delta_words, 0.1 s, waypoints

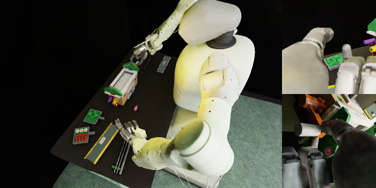R -38 703 895, -24 85 -47, 90 1 -44, 13, tips -28 -86 195, -26 -104 195, -15 -76 100, 4 -80 92, 22 -87 79. L -122 672 391, -64 -44 63, 10 76 64, 30, tips -34 85 195, -32 122 194, -12 79 98, 5 80 91, 24 86 80. Camera 863, 0 76 65, 100 0 0

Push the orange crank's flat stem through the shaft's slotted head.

R down 2 tipaway 0 close 13t500500500i500500500l500500500 L away 1 tipaway 0 open 2t500500500i500500500m500500500r500500500
